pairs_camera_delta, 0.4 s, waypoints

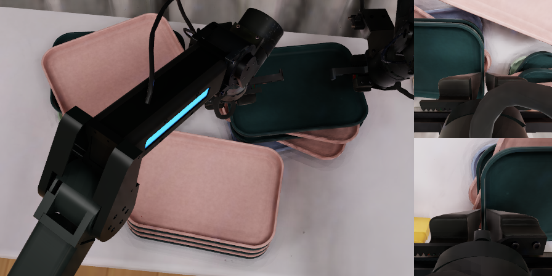R 264 -96 971, -17 13 98, -98 7 -18, 6. L 34 -72 950, 1 10 99, -99 15 0, 6. Camera 898, 3 -44 -90

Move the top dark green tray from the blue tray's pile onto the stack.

R: position x=-5 y=-6 z=-32 rotation rx=+0.1 ry=+0.3 rz=+0.2 grip=-6 | L: position x=-5 y=-9 z=-31 rotation rx=+0.1 ry=+0.4 rz=+0.5 grip=-6
